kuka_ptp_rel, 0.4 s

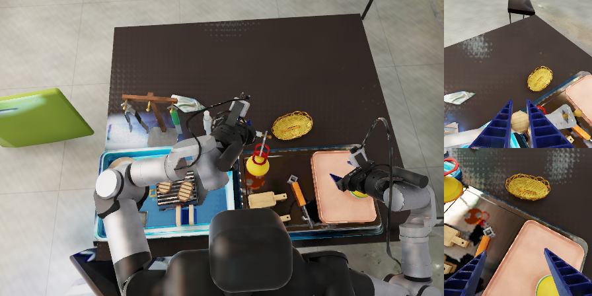R joints 11 -57 -35 -115 -86 74 -119, 360 -402 245, 61 35 -71, 50 -87 0, 80. L joints -88 39 -42 -112 49 86 36, 477 -70 438, 71 -43 -56, -52 -86 1, 22. Camera 6 25 1356, 38 -2 -92, -7 -100 -1

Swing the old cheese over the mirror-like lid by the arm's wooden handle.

R: GRIP(80.3)
L: PTP_REL {A1 -0.01, A2 -0.12, A3 -0.03, A4 -0.03, A5 -0.19, A6 0.27, A7 -0.35}
L: GRIP(49.6)
